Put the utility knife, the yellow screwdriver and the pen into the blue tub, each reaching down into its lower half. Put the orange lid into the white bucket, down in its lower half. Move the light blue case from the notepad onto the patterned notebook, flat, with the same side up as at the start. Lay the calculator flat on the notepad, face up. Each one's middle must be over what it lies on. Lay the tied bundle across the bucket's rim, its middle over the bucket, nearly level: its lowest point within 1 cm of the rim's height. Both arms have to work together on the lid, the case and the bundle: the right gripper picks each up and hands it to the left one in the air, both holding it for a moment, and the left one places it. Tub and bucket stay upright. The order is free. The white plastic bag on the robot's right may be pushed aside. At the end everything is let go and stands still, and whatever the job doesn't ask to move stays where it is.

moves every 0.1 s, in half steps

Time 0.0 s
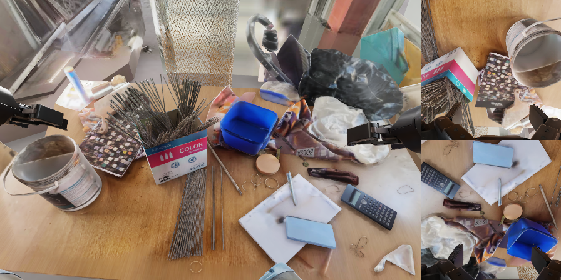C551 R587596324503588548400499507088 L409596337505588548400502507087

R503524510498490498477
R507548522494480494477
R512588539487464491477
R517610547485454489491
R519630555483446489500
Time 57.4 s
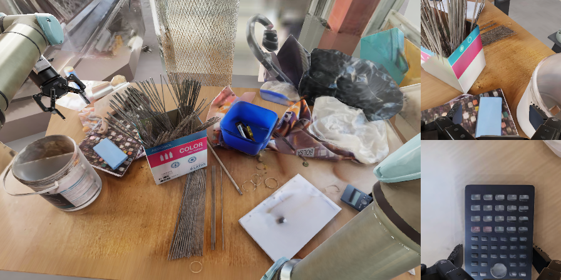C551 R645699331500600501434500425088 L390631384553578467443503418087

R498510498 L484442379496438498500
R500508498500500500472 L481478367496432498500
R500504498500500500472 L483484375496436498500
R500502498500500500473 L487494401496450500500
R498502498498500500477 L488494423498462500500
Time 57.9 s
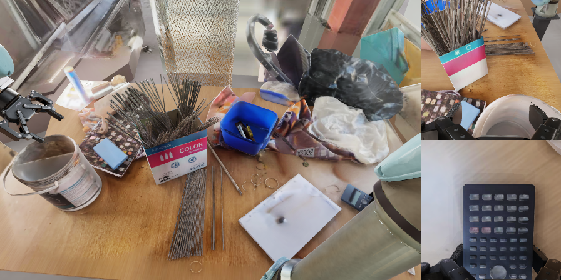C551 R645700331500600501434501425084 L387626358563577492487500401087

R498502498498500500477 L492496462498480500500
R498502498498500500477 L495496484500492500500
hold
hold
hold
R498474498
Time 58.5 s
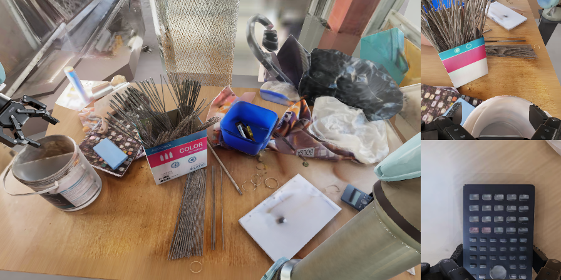C551 R645700331500600500434500425084 L386626354564577495493500400087

R498446498
R476416497500488500490
R452408495502474500490
R411438489502452500490
R389472486500440500490
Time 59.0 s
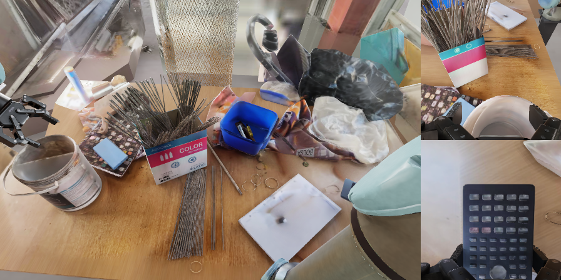C551 R634685329500600500450500413084 L386626354564577495493500400087

R371498485500432500490
R375496487500432498490
R375498485500432500490
R375498485500432500490
R373498483500434500490
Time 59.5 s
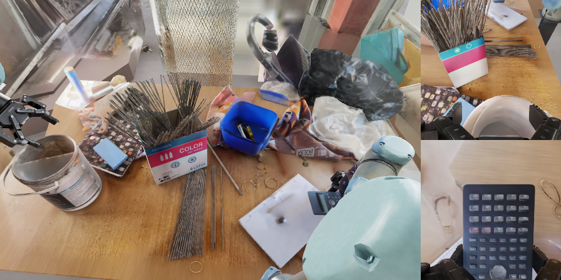C551 R605684326499600500502500400084 L386626354564577495493500400087

R373498485502434500490
R375496485500434500490
R379498486500434500490
R397504487500446500490
R417510488500456500490
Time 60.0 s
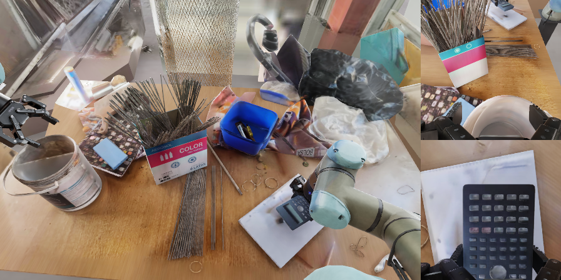C551 R578685323499600500549500413084 L386626354564577495493500400087

R448520493500472500490
R466530496500482500490
R488532499500492500490
R494528498
R498520498
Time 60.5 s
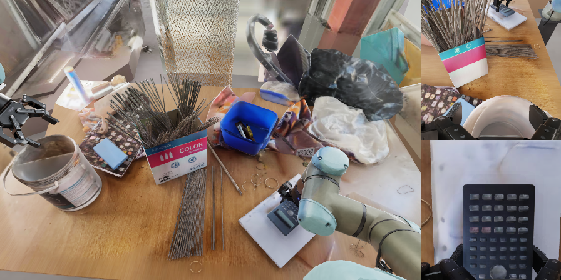C551 R572691322499600500559500419084 L386626354564577495493500400087

R498520498
R500516500
R500514500
R500510500
R500510498
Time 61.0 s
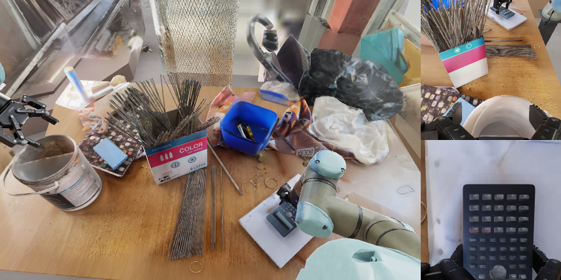C551 R572694322499600500559500419084 L386626354564577495493500400087

R500506498500500500514
R500504498500500500505
R500500500500500500505
hold
hold
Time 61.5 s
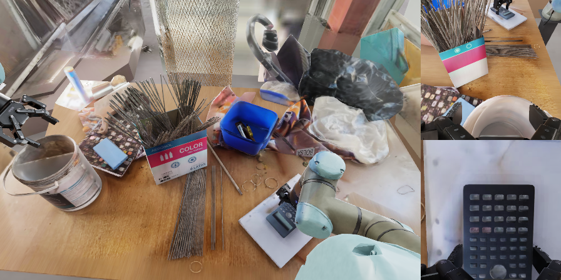C551 R572695322499600500559500419088 L386626354564577495493500400087

hold
R500474500
R500450500
R491418511502514500460
R479408517502526500460
R460430532502546500460
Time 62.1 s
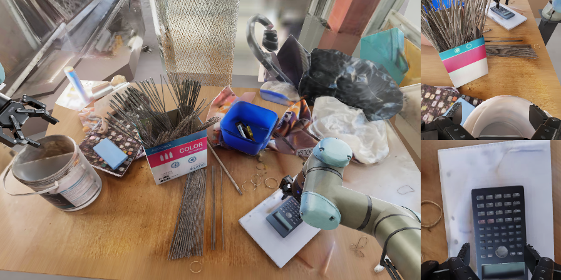C551 R571682323499600500553500415073 L386626354564577495493500400087

R452466539500556502460
R444494543500564504466
R446498543500564504475
R444498543500564502487
R446498545500564502500
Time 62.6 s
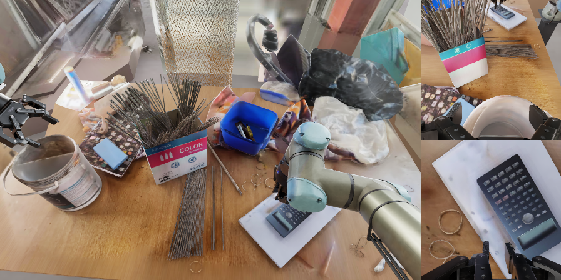C551 R558678333497600501502501400023 L386626354564577495493500400087

R446498545502564502500
R446500545502564504500
R444500543500564504500
R444498543500564504500
R444500545500564502500
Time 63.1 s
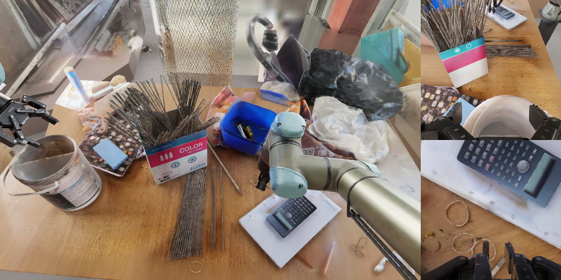C551 R545678343496600503452501412023 L386626354564577495493500400087

R444500545502564502500
R439508549500564502500
R433514552500564502500
R425534558500554502500
R419548560502546502500
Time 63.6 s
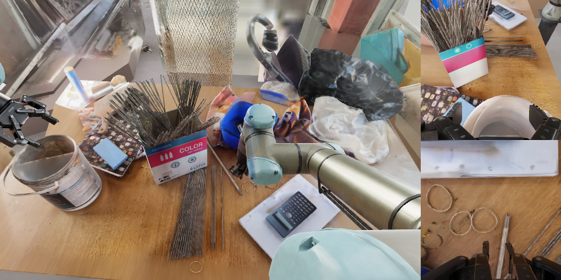C551 R530682355497600506416500445023 L386626354564577495493500400087

R433552550500526502500
R450546537500512500500
R477526517
R490512509
hold
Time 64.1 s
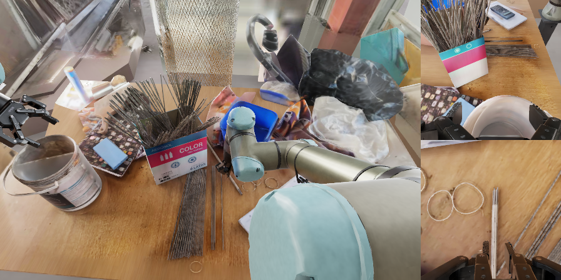C551 R521689361497600506412500452023 L386626354564577495493500400087

hold
R499514510498500498500
R495526520496502498500
R495534518
R497530510
R498524502
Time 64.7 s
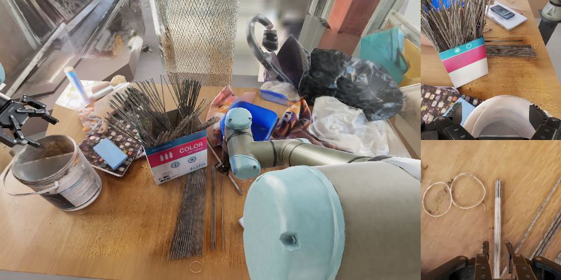C551 R521694364498600505412500453023 L386626354564577495493500400087

R498522500
R500518498
R500516498
R500512498
R500512498
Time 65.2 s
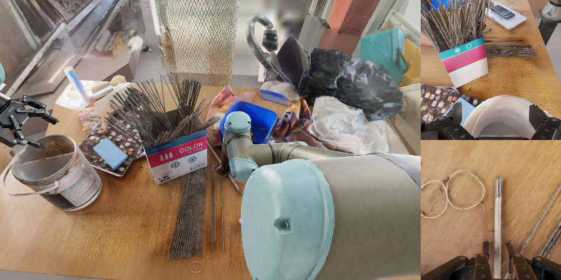C551 R521697364498600505412500453023 L386626354564577495493500400087

R500508498498500500478
R500504498498500500478
R500502500500500500478
R500502500500500500491
R500502500500500500491
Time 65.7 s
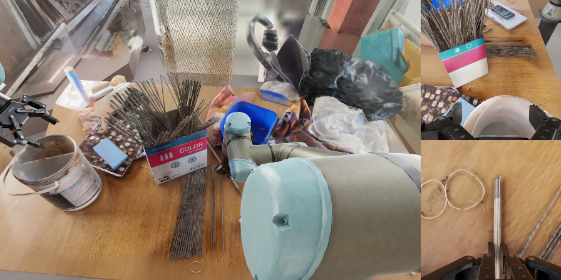C551 R521698364498600504412500453010 L386626354564577495493500400087

R500500500500500500491
hold
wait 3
R506474494 L509500489500500498460
R511448489 L517498481500500498460
R528416466 L526496471500500500460
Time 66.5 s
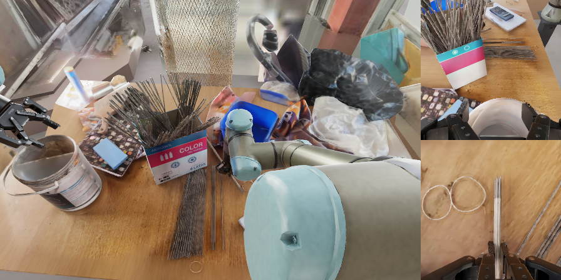C551 R522692363498600504412500453010 L388625352564576495493500400063

R541404446 L530494468500500500467
R555408413 L540494458500500500482
R563422399 L547492451500500500491
R566432388 L555492445
R568432390 L555490445
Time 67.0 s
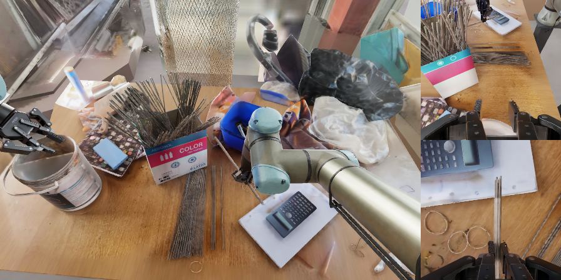C551 R535674342498600504412500453010 L397624342564577495493500400037

R560428387500496500491 L559490447
R552424385500490500491 L561490449
R508416395500470500491 L566492452
R475412407502454500491 L568492454
R432418432500438500491 L570492460
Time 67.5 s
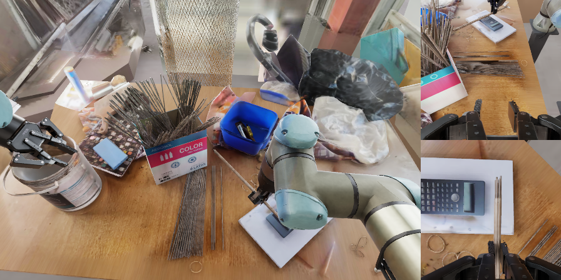C551 R539656318497600503423500436010 L412621330564577495493500400037

R417426452502436500491 L572492464
R396432469500434500491 L575492470
R390430474500434500491 L577492472
R379432484500438500491 L577492476
R373434491500442500491 L579492478
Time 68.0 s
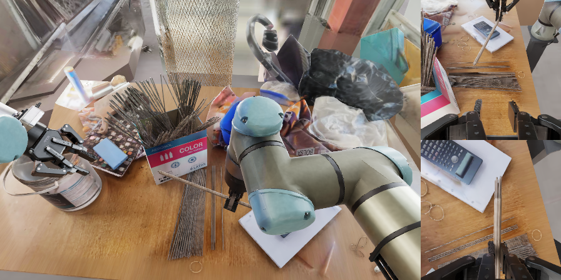C551 R515640311496600502465500406010 L429619324564577496493500400037

R368438505500454500491 L575494484
R367442515500462500491 L569494486
R371450527500474500491 L557496489
R377454529500480500491 L550496489
R405466525500488500491 L538498492
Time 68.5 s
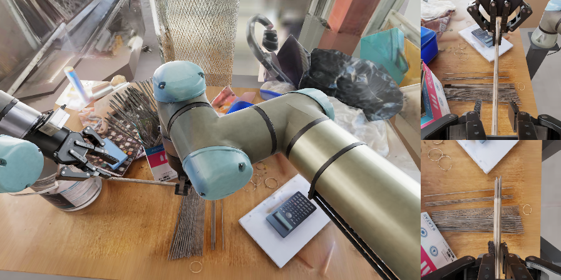C551 R486628316495600501490500401010 L443618321564577496493500400037

R427474520500490500491 L532498494
R464488510 L518500497
R484494505 L508502498
hold
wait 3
L514516499
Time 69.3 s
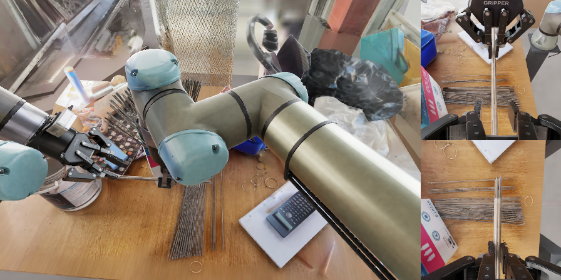C551 R479626318495600500493500400010 L446618320564577496493500400037

L526532499500500498500
L530536496
L524530497
L518522499
L514518499500500498500
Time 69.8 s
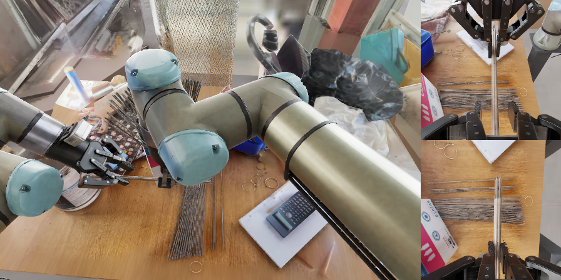C551 R479626318495600500493500400010 L451625320565576496493500400037

L512514499
L512514499
L510512499
L508510500
L506508500
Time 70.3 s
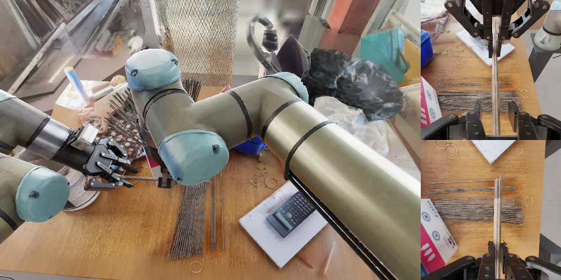C551 R479626318495600500493500400010 L454627320565576496493500400037

L506508500
L504506500498500498462
L502504500500500498462
L500500500500500498462
L500500500500500500478
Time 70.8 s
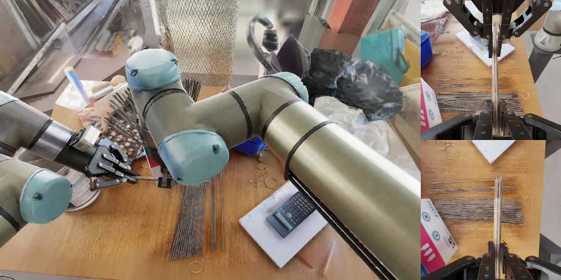C551 R479625318495600500493500400010 L454628319566575495493500400011

L500500500500500500488
L500500500500500500489
L500500500500500500489
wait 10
R500500500500500500536
R500500500500500500536
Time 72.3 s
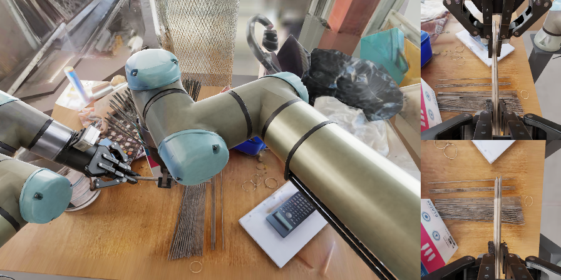C551 R479625318495600500493500400010 L454628319566575495493500400011

R500500500500500500536
R500500500500500500525
R500500500500500500512
hold
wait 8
R516478497
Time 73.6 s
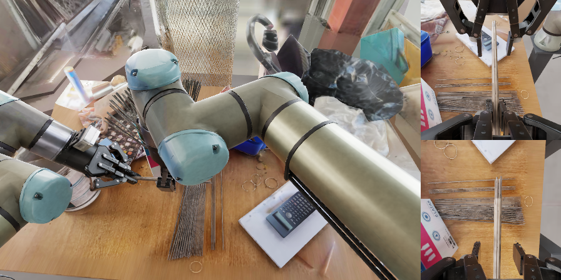C551 R479625318495600500493500400046 L454628319566575495493500400011

R530456496
R572440494 L472500503
R600440493 L446500507
R624452491 L402500511
R624464489 L379498514
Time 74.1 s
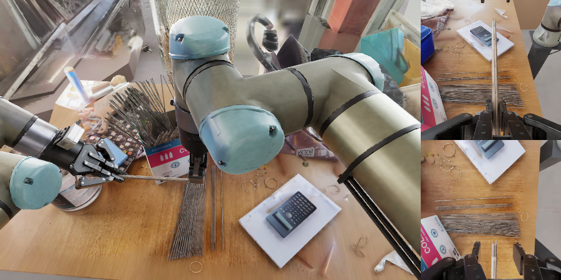C551 R496614317495600501493500400046 L446628320566575495493500400011

R602478491 L357498518
R578482492 L353500520
R538492496 L353502524
R516496499 L353502530
L356504540
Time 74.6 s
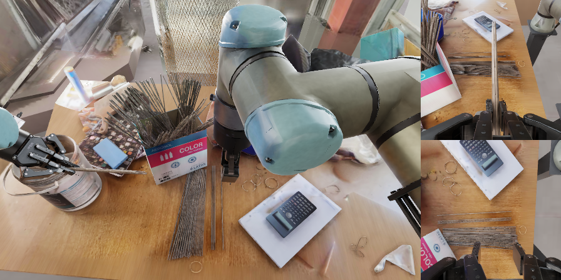C551 R511610315495600501493500400046 L409628327566575495493500400011

L358506546500500502490
L363508555
L365510561
L375512569498500502490
L384512570
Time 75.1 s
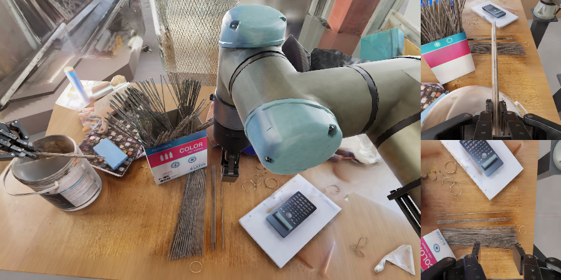C551 R511610315495600500493500400046 L378629341565576495493500400011

L411510557
L430508544500500502490
L467506520
L486504509
hold
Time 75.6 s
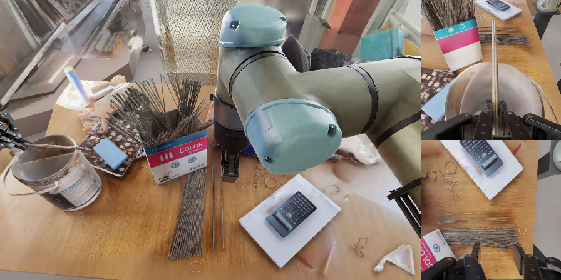C551 R511610315495600500493500400046 L367631348564577495493500400011

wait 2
L502516498
L502532498
L502538498
L500532500
L500524500
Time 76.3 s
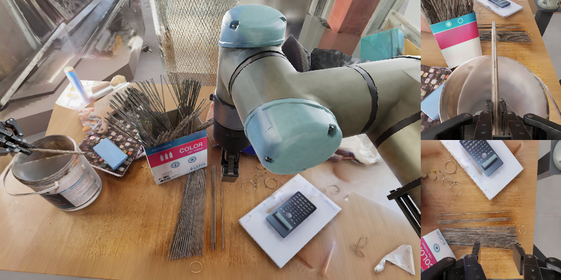C551 R511610315495600500493500400046 L367637348564577495493500400011

L500522500
L502518498
L500516500
L500514500
L500512500
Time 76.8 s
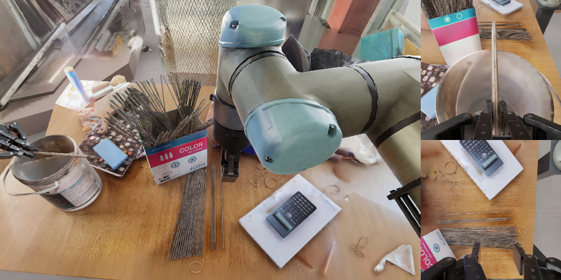C551 R511610315495600500493500400046 L367640348564577495493500400011

L500510500
L500510500
L500508500500500500527
L500504500500500500527
L500500500500500500527
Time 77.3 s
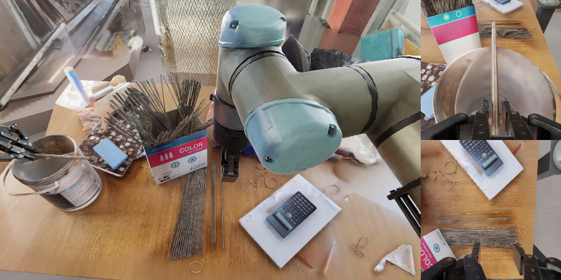C551 R511610315495600500493500400046 L367642348564577495493500400026

L500500500500500500518
L500500500500500500505
hold
hold
L496478500
L490458501
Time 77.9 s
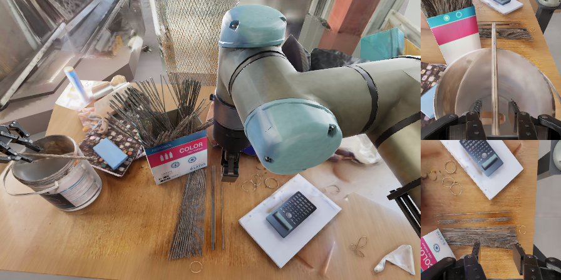C551 R511610315495600500493500400046 L367641348564577495493500400038

L476424503
L466406502
L454398502
L448408503
L454428504
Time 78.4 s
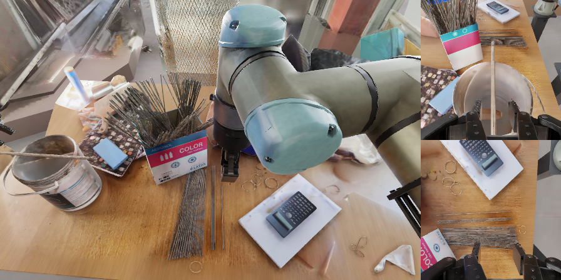C551 R511610315495600500493500400046 L358620349564577495493500400038

L464446502
L482472501
L492490500
hold
hold
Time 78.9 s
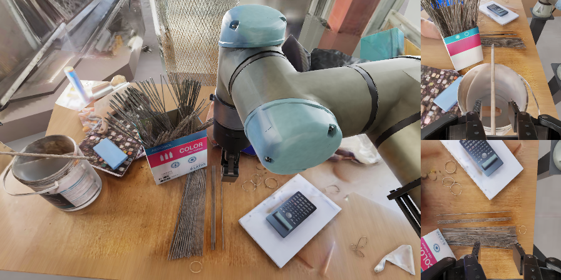C551 R511610315495600500493500400046 L355614349564577496493500400038

hold
hold
hold
hold
hold
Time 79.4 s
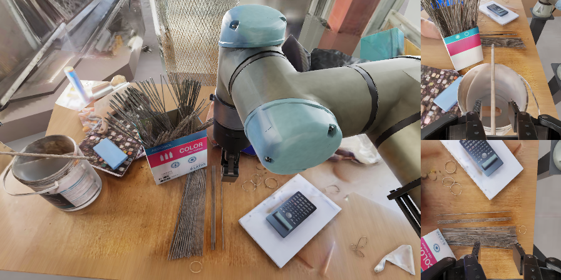C551 R511610315495600500493500400046 L355614349564577496493500400038

hold
hold
hold
hold
hold
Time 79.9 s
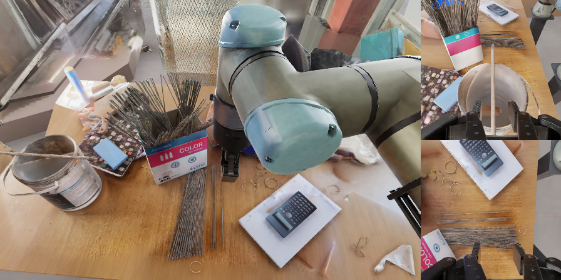C551 R511610315495600500493500400046 L355614349564577495493500400038

done
